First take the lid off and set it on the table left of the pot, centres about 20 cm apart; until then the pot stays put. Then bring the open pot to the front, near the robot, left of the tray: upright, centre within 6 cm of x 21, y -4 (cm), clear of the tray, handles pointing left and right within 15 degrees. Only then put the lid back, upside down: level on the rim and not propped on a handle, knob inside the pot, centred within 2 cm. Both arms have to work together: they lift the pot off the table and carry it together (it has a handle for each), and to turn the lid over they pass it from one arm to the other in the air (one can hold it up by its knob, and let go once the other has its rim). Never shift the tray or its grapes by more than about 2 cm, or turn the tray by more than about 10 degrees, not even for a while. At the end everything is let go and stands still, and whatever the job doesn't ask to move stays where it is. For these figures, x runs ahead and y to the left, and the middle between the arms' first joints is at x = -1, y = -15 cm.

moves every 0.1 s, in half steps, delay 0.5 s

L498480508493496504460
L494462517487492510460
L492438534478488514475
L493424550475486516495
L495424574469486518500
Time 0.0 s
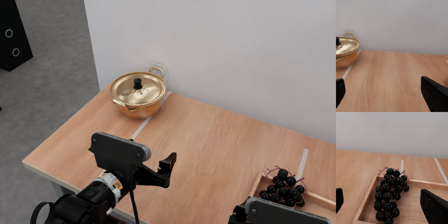C541 R551630329533535587594499465100 L492628363547526584588489454100

L496428592465484520500
L497448596467484519500
L495466592469486515500
L493480586473486513500
L491490586475488512500
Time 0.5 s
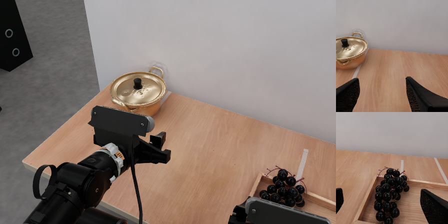C541 R551630329533535587594499465100 L490616371538541583592491462061

L491496586476490511500
L489502586477490508500
L486510586477490508500
L486516586477490508500
L485520584479490507500
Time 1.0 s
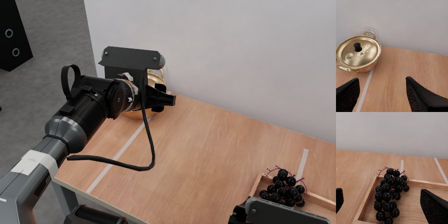C541 R551630329533535587594499465100 L490608389525561575596495473061

L482526581479492507500
L476532580479492507500
L475536578479492507500
L475544574481492506500
L476548571482494505500
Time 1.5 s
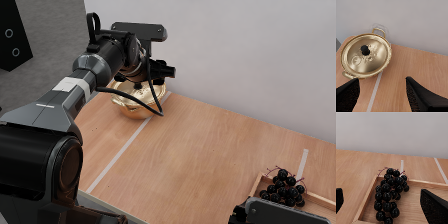C541 R551630329533535587594499465100 L487610407515574566598497481061

L476552568482494505500
L479558565484496504500
L481562561487496505500
L482562554489496504500
L488544539492498502500
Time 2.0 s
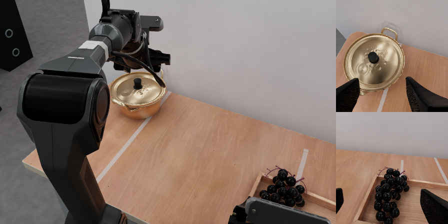C541 R551630329533535587594499465100 L483618423508583556599498488061

L493536532
L498532529
L501530530
L500528528
L500522525
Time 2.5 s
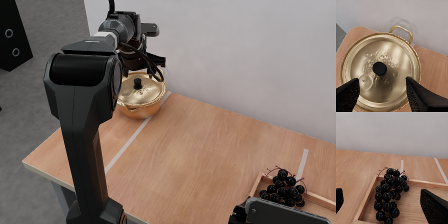C541 R551630329533535587594499465100 L479630434505588547600499491061

L498518522
L499516519
L499514519
L499516519
L498516517
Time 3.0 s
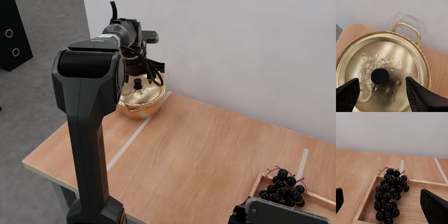C541 R551630329533535587594499465100 L479636438505589546600499491061

L499510514
L498504513
L500500512
L499500510
L499500510
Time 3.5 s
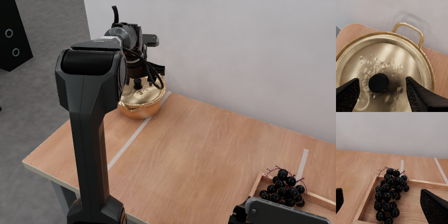C541 R551630329533535587594499465100 L479640440504589546600499491061

L499500510
L499500507
L500498504
hold
hold
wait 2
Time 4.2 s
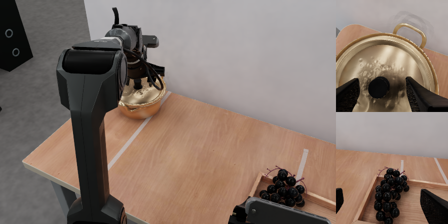C541 R551630329533535587594499465100 L479641441504588547600500491061

L497504502500500500460
L492508502500500500460
L492506502500500500460
L496504500500500500474
L499504498500498500479
L499504498500498500479
L499504498499498498479
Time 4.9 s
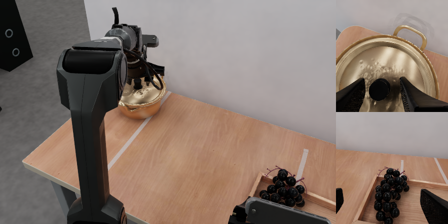C541 R551630329533535587594499465100 L478641441504588547600500491026

L499504498
hold
hold
hold
L499504498
hold
hold
hold
L501504497
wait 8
L501478497
L501454497
L499420498
L499386503
L472370500505496502490
L444364490510490501490
L421394482511488503490
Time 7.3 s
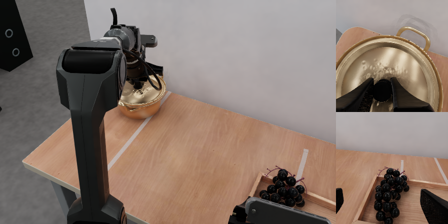C541 R551630329533535587594499465100 L478640441504588547600500491023

L413426480511488503490
L416448481509490504490
L418460480507492505490
L418464477507492505490
L420462476507492505490
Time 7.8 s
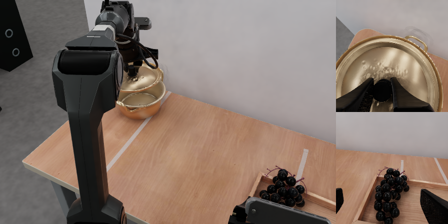C541 R551630329533535587594499465100 L471625439502590544600498498023

L418462477507490505490
L417462478509490504490
L419464479507490505490
L427486481507492505490
L434506484508492507490
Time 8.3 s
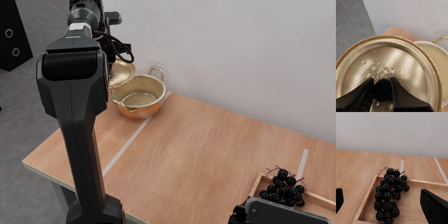C541 R551630329533535587594499465100 L453623435497590544600498510023

L444514490508492507490
L465526503511494508490
L485536515511494508490
L497548520511494508490
L502556524508496507490
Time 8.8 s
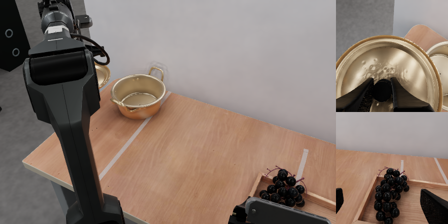C541 R551630329533535587594499465100 L437625429493590542598498521023

L504558523507498508490
L504552523508500509490
L501528522509502509490
L501518522509504509490
L499512523508506507490
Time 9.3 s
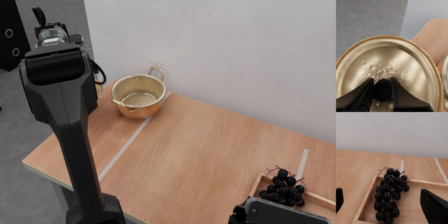C541 R551630329533535587594499465100 L433639428490590543596497529023

L502512524508506507490
L503510521507506508490
L503504521507506508490
L500498521507506508490
L500496521508506507490
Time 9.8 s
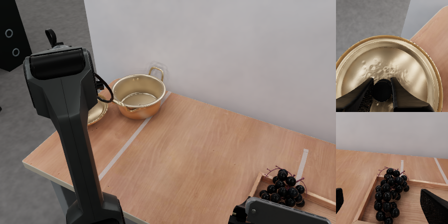C541 R551630329533535587594499465100 L434651429488590542595498532023

L500496521508506507490
L501500518506506506490
L503502514504506507490
L504502511503506505490
L505502509500506504490
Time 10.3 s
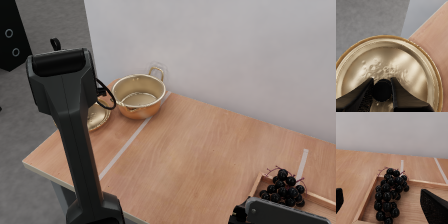C541 R551630329533535587594499465100 L435656430487589543595498532023

L504502507500506504490
L504502507499506503490
L504502507499506503490
L503502505499506503490
L503502505499506503490
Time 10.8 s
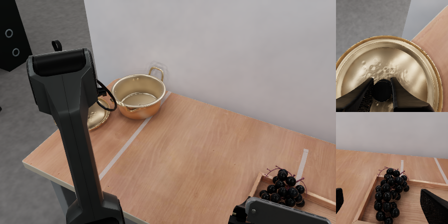C541 R551630329533535587594499465100 L434657431486588546595499532023

L503502505
L504500503
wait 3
L502500499498502501514
L502500499498500501511
L500500500500500500508
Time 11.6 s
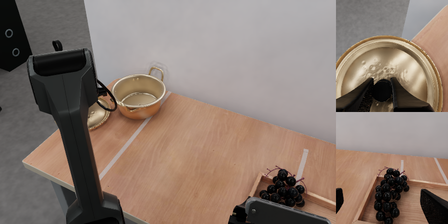C541 R551630329533535587594499465100 L435657432486588546595500530023

L496490500
L494488501
L494488501
L496464497
L500438496
L511410487502496499500
L518392483501494497500
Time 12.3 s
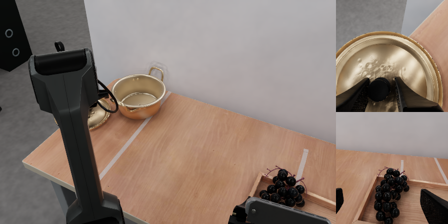C541 R551630329533535587594499465100 L436659432487589545596500528033

L542408481499482489500
L564432480497472483500
L558462486496474484500
L560476485496468484500
L565480484497462483500
L572478480497456483500
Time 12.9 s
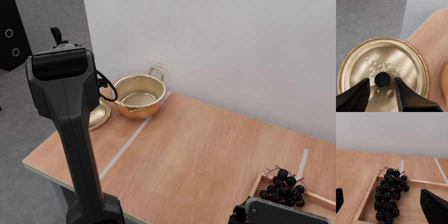C541 R551630329533535587594499465100 L438644429487589544595498532033

L572476478498452485500
L564478475499450487500
L558480477500452488500
L538484486502466492500
L517502497503478496500
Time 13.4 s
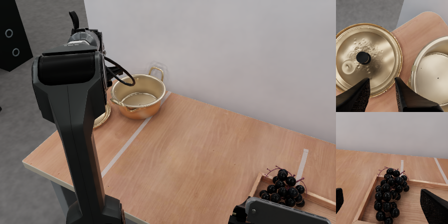C541 R551630329533535587594499465100 L453639425488592537584489553033

L504514507502488499500
L500522512503492501500
L500528512
L501528511502496499500
L502528508
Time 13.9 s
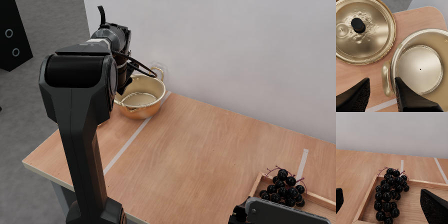C541 R551630329533535587594499465100 L463638421485594532565485574033

L502526508500496500500
L502526508
L502526508
L501520506
L502514503
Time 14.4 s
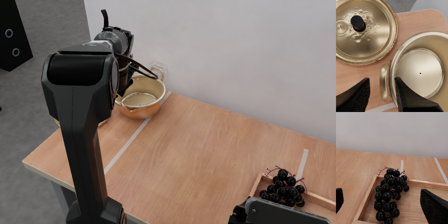C541 R551630329533535587594499465100 L463641422484593532562484577033

L502510503
L502508503
L502508503
L502508503
L501506502
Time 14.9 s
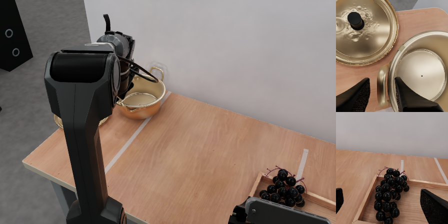C541 R551630329533535587594499465100 L463644423483593532561484578033

L500504500
hold
hold
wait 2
L499500498500498500468
L498502497500498500468
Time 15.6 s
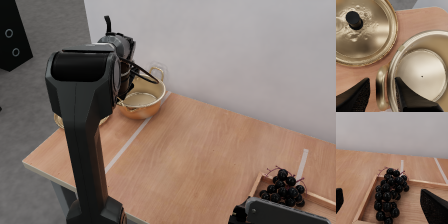C541 R551630329533535587594499465100 L463645423483593532561484578033

L498500497500498500483
L499500498500500500493
L499500498500500500493
L499500498500500500493
hold
hold
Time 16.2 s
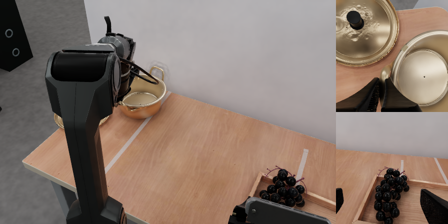C541 R551630329533535587594499465100 L463645423483593532560485578009

R500486512493498504460 L496500500500508500493
R501472522486496508460 L490500503500516500493
R500456546482492508460 L490500506500524500493
R499448563481490506470 L488500507499528498493
R498454561484492504483 L489500504499524498493
R495460569488494502494 L490500506499524498493
R490466577491496500500 L488500507499524498493
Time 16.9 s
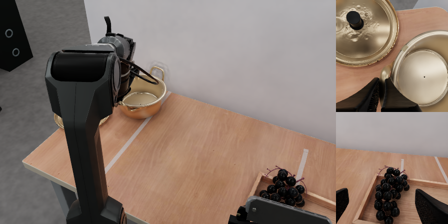C541 R551629330532540586594499465067 L463645424484593533563484576009

R486466586493496499500 L487500510499526498493
R481468589495496498500 L488500511499528498493
R476472589496492497500 L490500515499528498493
R473478586495492498500 L491500517499528498493
R470484586495492498500 L492500518499528498493
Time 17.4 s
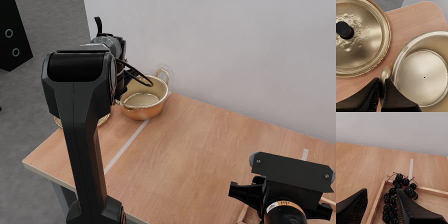C541 R550622342523553581596500473037 L461645425490593535576484563009

R466484586496492497500 L495500519499528498493
R467488585496492497500 L495500519499528498493
R466492583495494496500 L496500518498526497493
R466492583495494496500 L498500517498524497493
R466494583495496496500 L500500516498522497493
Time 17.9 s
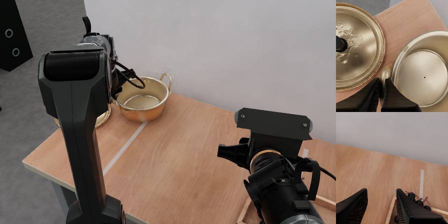C541 R545617359520557580597498478037 L459645427498593536587484546009

R468496582495498496500 L501500513498520497493
R468500582495498496500 L502500512498518497493
R470500581495498496500 L504500511500516496493
R471502583493498495500 L505500509499510494493
R471504583493498495500 L506502506497506495493
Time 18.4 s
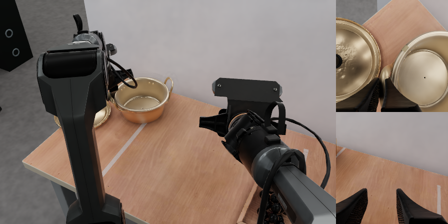C541 R537616377516559579599495484037 L458645430504593536594485529008

R470508581491498496500 L505502504
R470514581489498497500 L505500504
R472516580487498498500 L504500503
R471518578487496498500 L504500503
R467522576484492500500 L504500503
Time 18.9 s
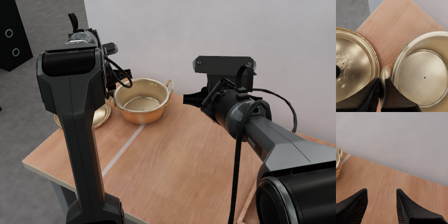C541 R530616395516562577599493486037 L457645431508593535597485519008

R461524574482490501500
R460528573483488503500
R455532567484484504500
R451536564485480506500
R449538561485478506500
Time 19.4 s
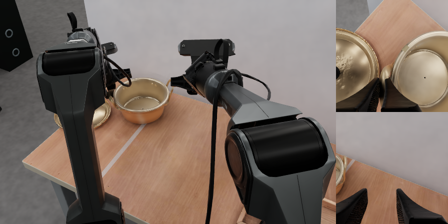C541 R524619412514567573599491489037 L457645432509594534597484520008

R445542558488478507500
R448544554490476506500
R452542550492478507500
R466530533494484506500
R479530528496490505500
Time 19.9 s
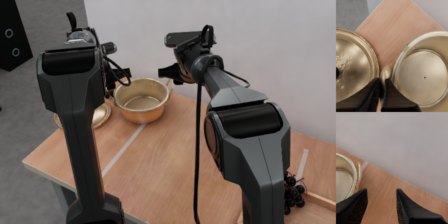C541 R513626427503575566600494502037 L457645432509594534597483520008

R489528525497494502500
R494526526
R498526522
R498520517
R499516514501498502500
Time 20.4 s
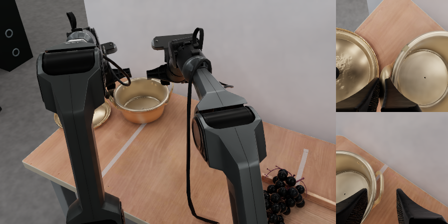C541 R504635436492579561599499515037 L457645432509594534597483520008

R500512512
R499510514
R500508516
R502506515
R503504510
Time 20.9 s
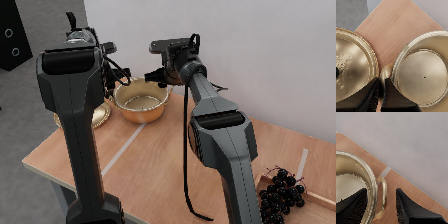C541 R503641440491579560599499517037 L457645432509594534597483520008

R504500507
R505498504
R504498503
R504498503
R505498502
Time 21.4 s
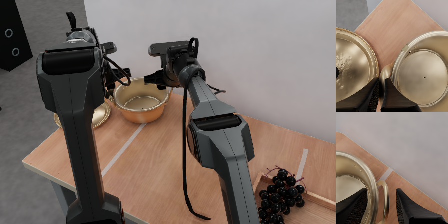C541 R502643442490579560598499517037 L457645432509594534596483520008

R504498500
R504498500
hold
hold
hold
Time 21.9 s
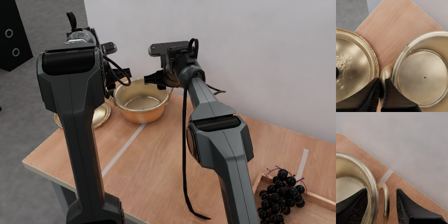C541 R502643442490579561598499517037 L457645432509594534596483520008

hold
R504492495
R510486490
R509486491
R505484497
R501486502
R499488503
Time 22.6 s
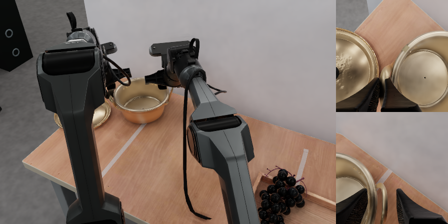C541 R502644442490579560598500517037 L457645432509594534596483520008

R499490503
R497488504
R497490504
R499494503
hold
